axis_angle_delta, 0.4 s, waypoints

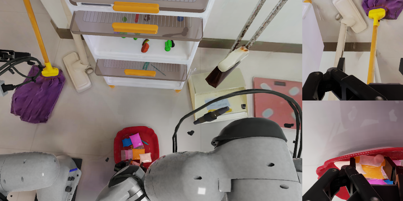R 58 48 22, 44 -17 -88, 21 97 -8, 51. L 349 440 404, 50 2 -86, 0 100 2, 89. Camera 30 -22 969, 33 2 -94, 7 -100 0

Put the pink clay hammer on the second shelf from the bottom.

right position: -0.1 0.1 7.4; rotation: 0.66 -0.22 0.72 0.8; gripper: 1.1
left position: 0.0 0.0 0.0; rotation: -0.69 0.63 -0.36 0.3; gripper: 8.9
